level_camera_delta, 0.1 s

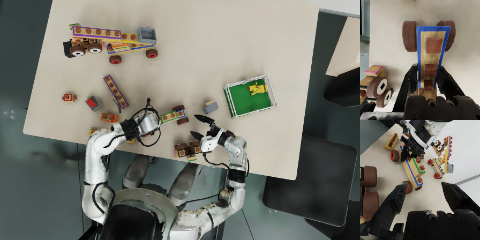R 59 801 39, -83 33 44, 16 -62 77, 71. L -102 883 50, 0 100 -1, -32 1 95, 31. Camera 935, 0 100 7, 100 0 0

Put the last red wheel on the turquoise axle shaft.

R500500500500500500501 L498500501501499501469
